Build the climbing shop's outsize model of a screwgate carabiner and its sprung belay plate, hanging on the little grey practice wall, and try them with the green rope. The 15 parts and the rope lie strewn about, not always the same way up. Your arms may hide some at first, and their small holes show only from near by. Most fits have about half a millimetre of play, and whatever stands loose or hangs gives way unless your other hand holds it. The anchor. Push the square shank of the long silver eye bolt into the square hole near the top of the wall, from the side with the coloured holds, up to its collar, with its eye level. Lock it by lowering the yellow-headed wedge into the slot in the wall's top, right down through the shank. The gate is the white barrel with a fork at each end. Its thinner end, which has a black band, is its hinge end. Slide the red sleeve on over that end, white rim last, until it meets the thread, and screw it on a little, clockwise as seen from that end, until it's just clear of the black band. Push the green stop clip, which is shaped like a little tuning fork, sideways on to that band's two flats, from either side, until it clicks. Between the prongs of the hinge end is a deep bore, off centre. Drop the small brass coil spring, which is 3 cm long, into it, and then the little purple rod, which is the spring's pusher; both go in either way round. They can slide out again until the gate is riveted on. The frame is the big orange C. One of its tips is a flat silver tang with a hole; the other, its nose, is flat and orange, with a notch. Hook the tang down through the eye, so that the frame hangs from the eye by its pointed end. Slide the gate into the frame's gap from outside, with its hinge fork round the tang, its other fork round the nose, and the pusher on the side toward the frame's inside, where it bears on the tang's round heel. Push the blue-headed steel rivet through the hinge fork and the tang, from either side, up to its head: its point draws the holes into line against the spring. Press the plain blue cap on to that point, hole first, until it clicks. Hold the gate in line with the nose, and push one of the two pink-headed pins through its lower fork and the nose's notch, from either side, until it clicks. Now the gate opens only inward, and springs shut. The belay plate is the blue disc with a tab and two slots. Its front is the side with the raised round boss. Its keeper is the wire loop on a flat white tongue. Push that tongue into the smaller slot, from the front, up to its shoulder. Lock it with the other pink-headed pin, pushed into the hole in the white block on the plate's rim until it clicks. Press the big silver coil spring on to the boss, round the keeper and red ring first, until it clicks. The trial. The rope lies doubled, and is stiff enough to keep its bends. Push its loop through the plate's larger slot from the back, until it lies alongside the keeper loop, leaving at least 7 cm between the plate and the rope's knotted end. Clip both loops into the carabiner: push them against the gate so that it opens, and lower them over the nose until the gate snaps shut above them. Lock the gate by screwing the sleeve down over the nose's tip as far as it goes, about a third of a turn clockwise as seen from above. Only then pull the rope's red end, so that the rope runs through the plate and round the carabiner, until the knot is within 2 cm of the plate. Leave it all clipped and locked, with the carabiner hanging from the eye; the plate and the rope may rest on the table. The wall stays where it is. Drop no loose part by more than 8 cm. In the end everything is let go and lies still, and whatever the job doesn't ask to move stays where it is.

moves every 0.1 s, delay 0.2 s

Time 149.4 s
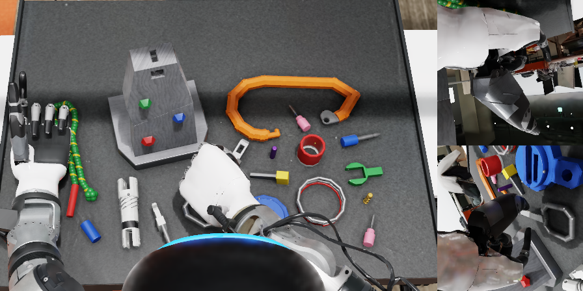C565 R511702327521588543414495551033e558662266 L441682357483437576515422439096e462659277

R498501508504499494500
R500497510505500496500
R499493510505500498500e501494511
R501491510504501500500e503494510
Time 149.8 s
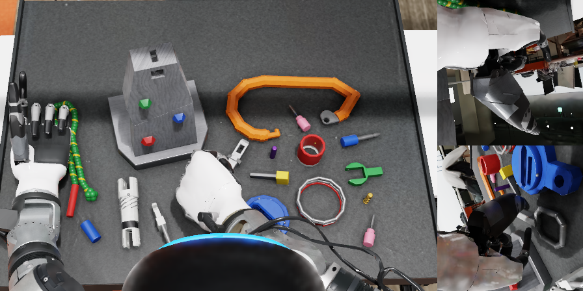C565 R510706327526586543413501550033e557661268 L441682357483437576515422439096e462659277

R499492508503501501500
R499493506502501502500
R499491507503501502500
R499491508503501502500
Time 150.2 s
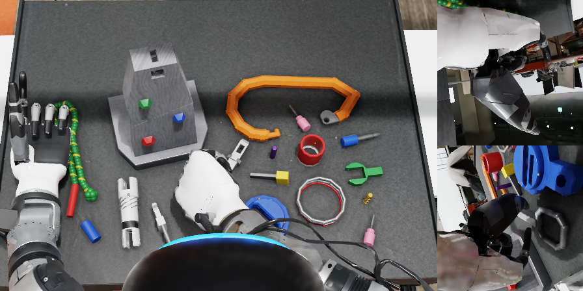C565 R510706327527585545413502549033e558660270 L441682357483437576515422439096e462659277

R499491508503501502500
R499491508503501502500
R499493512503502502500
R500495516504502502500
R500496518504503502500
R501495519505503502500
R500493517505502503500e500493512
